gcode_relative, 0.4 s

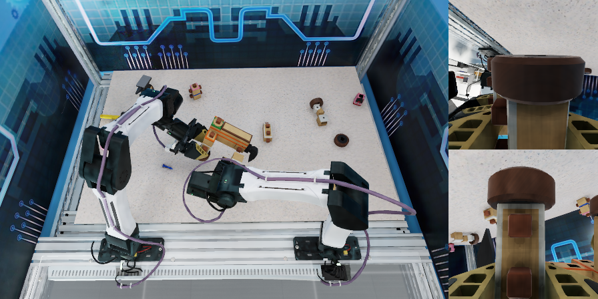R 218 -19 163, 78 -12 -61, 34 90 26, 31. L 277 65 160, -33 -77 -54, 94 -29 -16, 42. Camera -165 -2 933, 49 1 -87, -1 -100 -2

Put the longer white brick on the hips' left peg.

T1 G91 G1 X5.1 Y-4.0 Z-5.4 A-0.1 B0.1 C0.1 S18.0
T2 G91 G1 X0.0 Y0.0 Z0.0 A0.0 B0.0 C0.0 S29.3
